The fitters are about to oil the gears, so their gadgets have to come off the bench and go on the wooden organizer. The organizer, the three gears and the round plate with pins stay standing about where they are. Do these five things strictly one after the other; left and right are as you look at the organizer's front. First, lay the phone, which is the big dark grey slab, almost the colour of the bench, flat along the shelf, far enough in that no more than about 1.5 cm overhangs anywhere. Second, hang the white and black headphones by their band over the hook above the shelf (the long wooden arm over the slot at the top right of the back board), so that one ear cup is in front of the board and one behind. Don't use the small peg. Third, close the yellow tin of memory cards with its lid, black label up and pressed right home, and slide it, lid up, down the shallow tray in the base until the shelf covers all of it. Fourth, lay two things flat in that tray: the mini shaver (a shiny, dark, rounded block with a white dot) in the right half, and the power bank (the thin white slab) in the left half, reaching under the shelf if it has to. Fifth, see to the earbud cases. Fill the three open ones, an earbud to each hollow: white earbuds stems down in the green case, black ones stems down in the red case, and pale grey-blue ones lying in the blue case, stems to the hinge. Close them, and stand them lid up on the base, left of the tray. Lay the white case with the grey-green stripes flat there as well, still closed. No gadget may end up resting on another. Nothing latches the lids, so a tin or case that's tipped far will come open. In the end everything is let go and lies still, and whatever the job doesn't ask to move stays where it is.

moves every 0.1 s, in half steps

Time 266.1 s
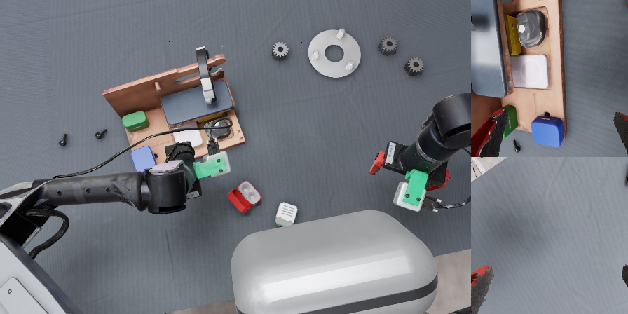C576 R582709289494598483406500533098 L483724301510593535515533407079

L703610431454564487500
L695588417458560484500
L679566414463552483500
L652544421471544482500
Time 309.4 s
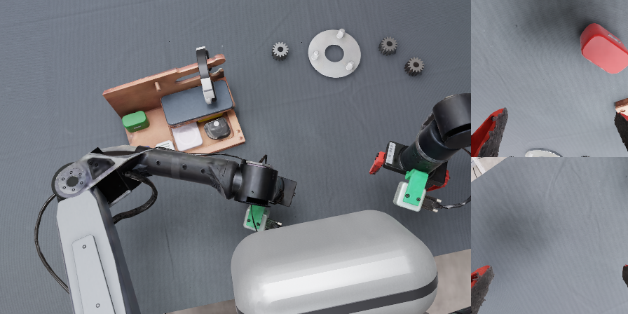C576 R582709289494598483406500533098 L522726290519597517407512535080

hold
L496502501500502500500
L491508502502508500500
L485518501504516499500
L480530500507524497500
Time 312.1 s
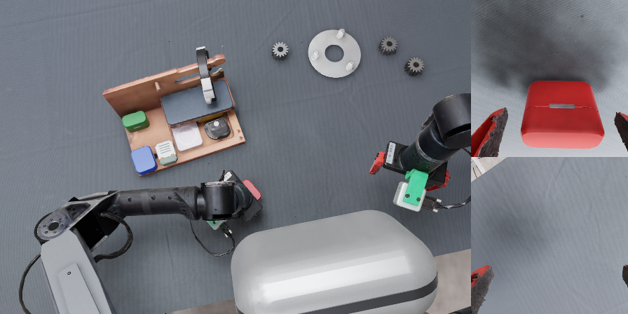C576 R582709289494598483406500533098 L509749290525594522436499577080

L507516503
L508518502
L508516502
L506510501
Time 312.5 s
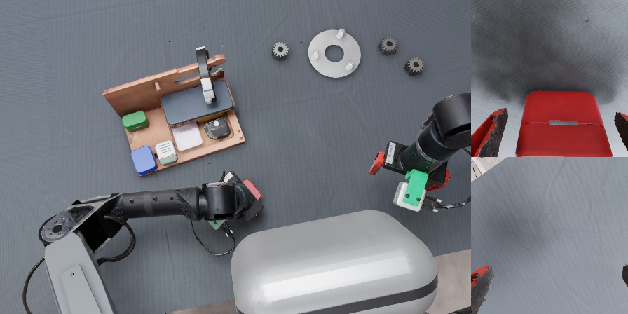C576 R582709289494598483406500533098 L510753290525594522436499577080

L506502501
L506500501
L506500501
L504500501500498498460
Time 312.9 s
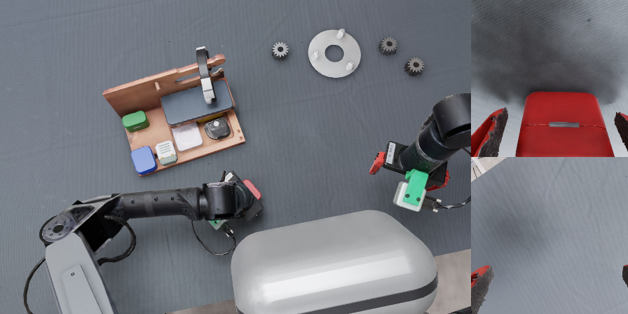C576 R582709289494598483406500533098 L510753291525594523436499577073

L504500501500498498460
L502500500500500500460
L502500498500500500460
L502500498498500500460
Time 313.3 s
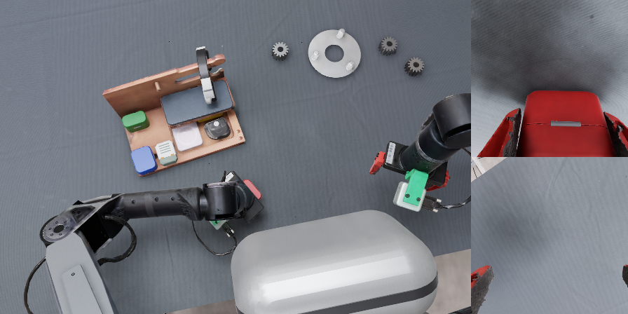C576 R582709289494598483406500533098 L510753291526594523436499577058

L502500500500500500460
L496480499
L490462498
L475436491
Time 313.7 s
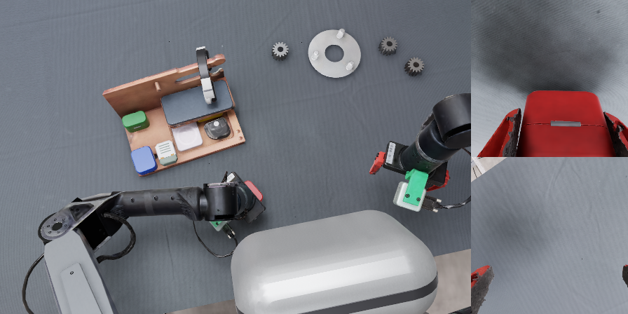C576 R582709289494598483406500533098 L511749289527594522436500577058

L458424486
L443418477
L438416472
L438414472
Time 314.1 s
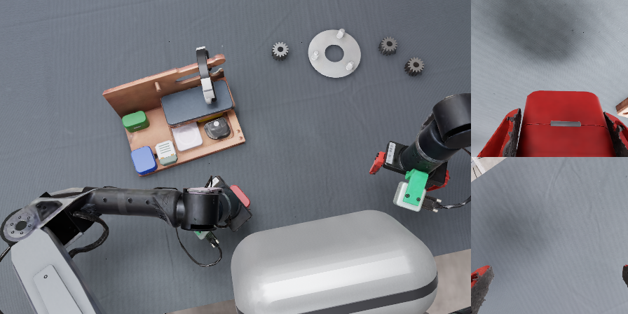C576 R582709289494598483406500533098 L503735284527594521437500577058

L438414472
L460446486
L482480499
L498498500
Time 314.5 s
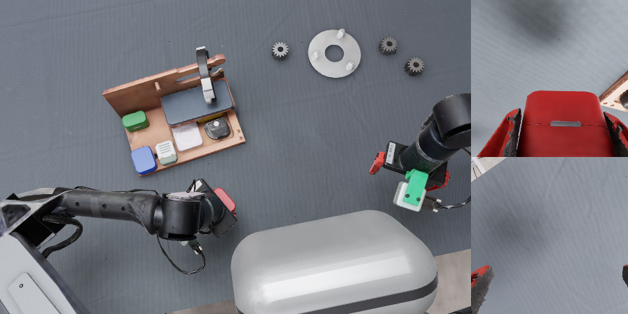C576 R582709289494598483406500533098 L495724281525594523436499577058

hold
hold
hold
L491502513498492500490
L475512546496470499490
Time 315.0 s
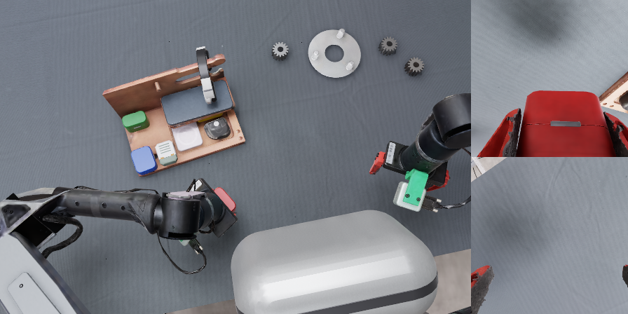C576 R582709289494598483406500533098 L495724281526594523435500576058

L445528587496444501490
L410540619498422502490
L379548634498408502490
L353552629499404504490
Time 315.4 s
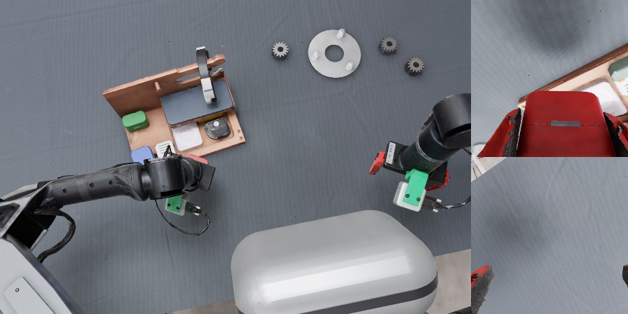C576 R582709289494598483406500533098 L477732305510595531403502525058

L338550612501406504490
L343542586503416505490
L364532560503434505490
L412518534504460503490
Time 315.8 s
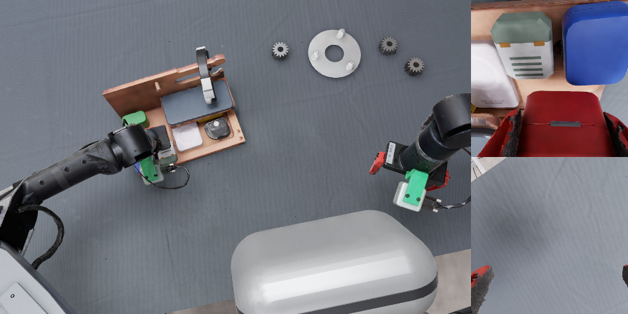C576 R582709289494598483406500533098 L451739320491594532403500475058

L461508513502484502490
L489502504
L496500501
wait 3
L499508506
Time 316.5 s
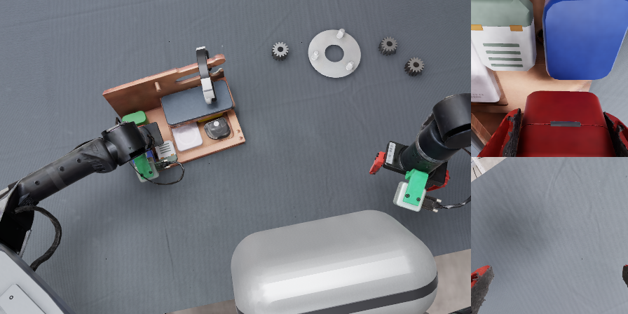C576 R582709289494598483406500533098 L446741322488594532405499468058

L500516508
L502522509
L504522509
L502522511
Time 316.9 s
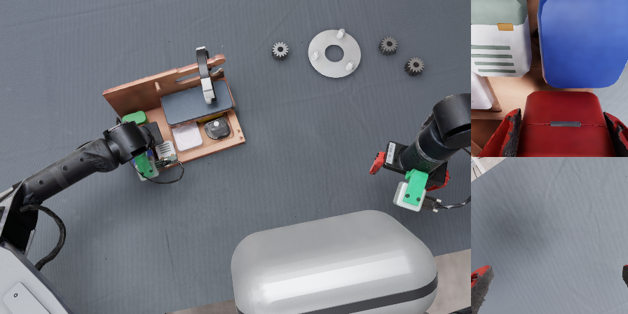C576 R582709289494598483406500533098 L445745324488594532405499468058

L500522508
L503520505
L504520503
L504516503
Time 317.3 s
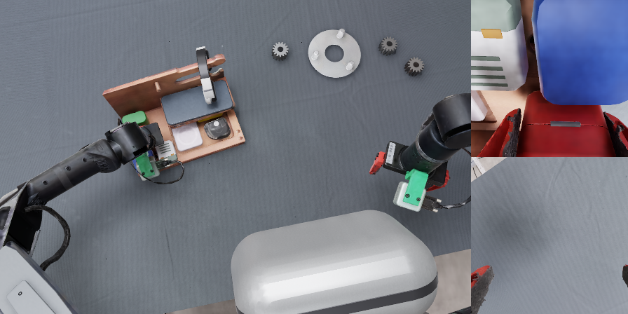C576 R582709289494598483406500533098 L445749324488594532405499468058

L504512501
L504506503
L504502501
hold
L504502501
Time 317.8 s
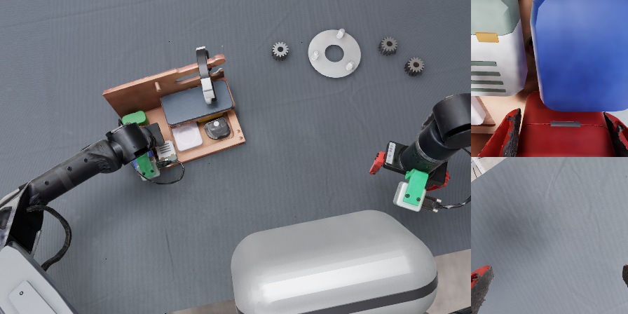C576 R582709289494598483406500533098 L445749324488594532405499468058

L502502500500502500514
L502502500500502500511
L502502500500502500508
L502502498
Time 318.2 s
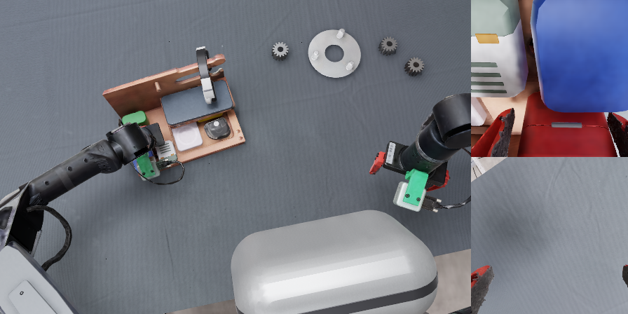C576 R582709289494598483406500533098 L445750325488594532405499469068

hold
hold
L501480496
L500460492500498500500
L497430493
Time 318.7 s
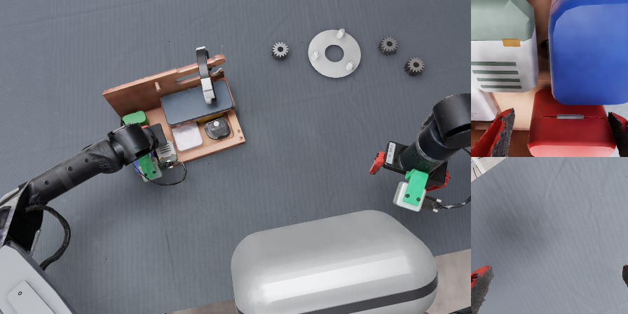C576 R582709289494598483406500533098 L447745323489594532405499469068

L491412496
L490398498502500500531
L492394498502500500531
L492432500502498502518
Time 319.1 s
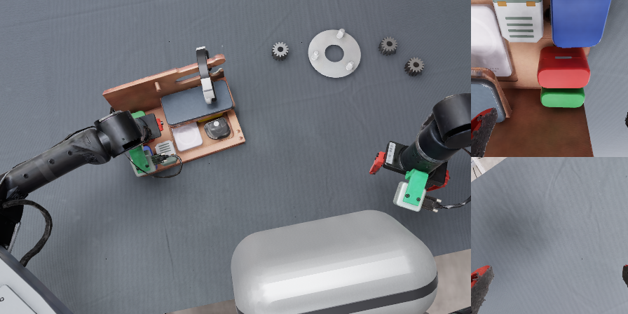C576 R582709289494598483406500533098 L447727323489594533405499469098

L492474500
L495500495
L497502495
L497502495
L497502495
L497500495
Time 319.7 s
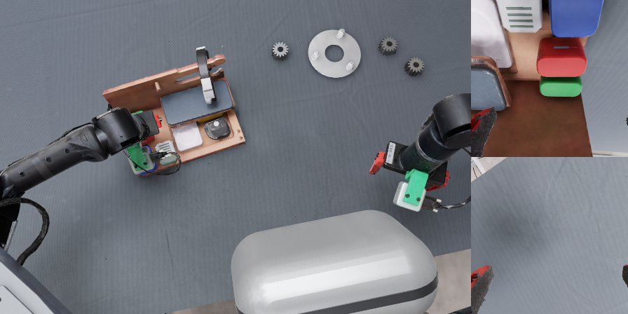C576 R582709289494598483406500533098 L446725323488594533405499469099

L496500497
hold
hold
hold
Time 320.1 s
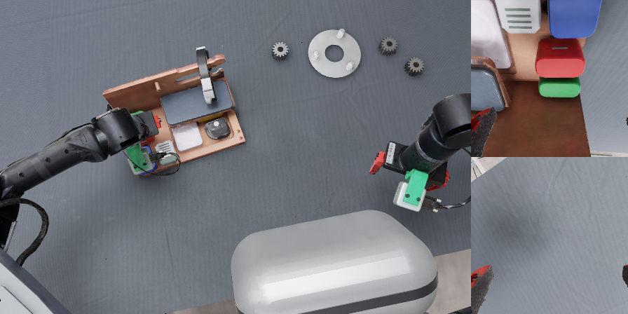C576 R582709289494598483406500533098 L446725323488594533405499469099

hold
hold
hold
hold
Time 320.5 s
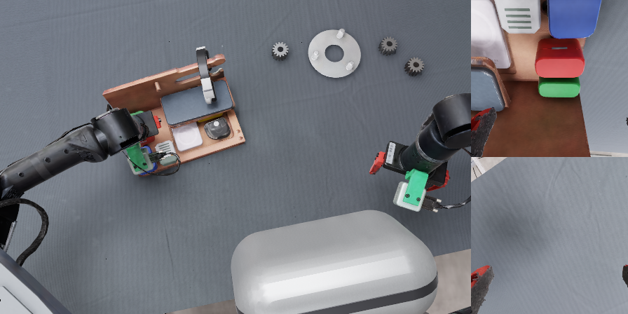C576 R582709289494598483406500533098 L446725323488594533405499469099

hold
hold
hold
hold
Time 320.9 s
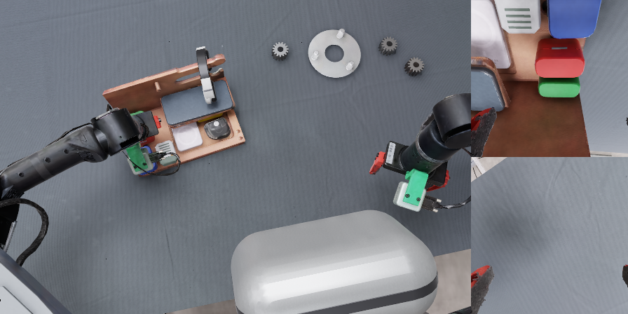C576 R582709289494598483406500533098 L446725323488594533405499469099

done
